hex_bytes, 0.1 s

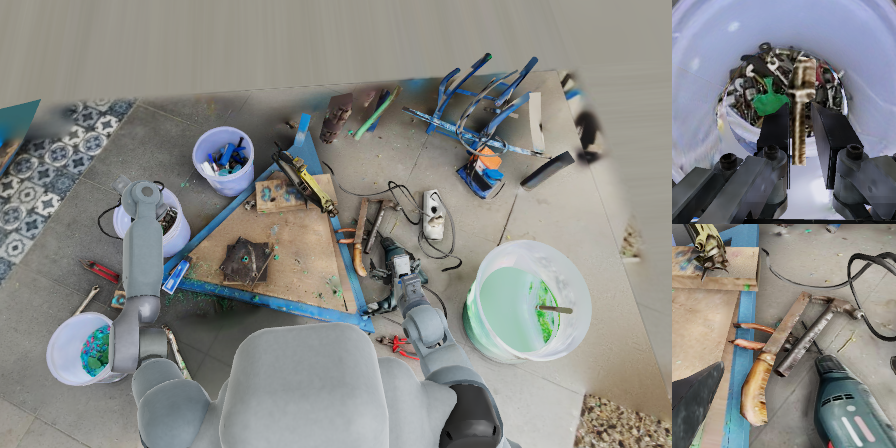R 129 1250 406, -21 58 79, 97 1 25, 101. L -594 1256 549, -35 89 28, 59 -2 81, 14. Camera 1443, -2 93 37, 100 2 0

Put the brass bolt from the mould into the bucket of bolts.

80080080080080080000079D80F9368047F17F2FFF
